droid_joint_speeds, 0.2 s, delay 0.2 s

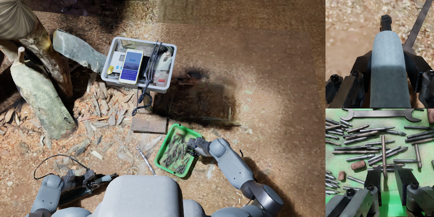R joints -41 55 -21 65 7 -16 -38, 444 -161 35, 21 45 -87, 91 -42 0, 18. L joints 65 -51 -8 -45 -17 -22 64, 275 298 20, 22 -75 -62, -85 -46 26, 38. Camera 5 -46 1545, 42 2 -91, 2 -100 -1

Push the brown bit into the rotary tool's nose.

[0.00, 0.01, 0.00, -0.01, -0.01, 0.01, 0.00, 0.82, 0.00, 0.00, 0.00, 0.00, 0.00, 0.00, 0.00, 0.80]
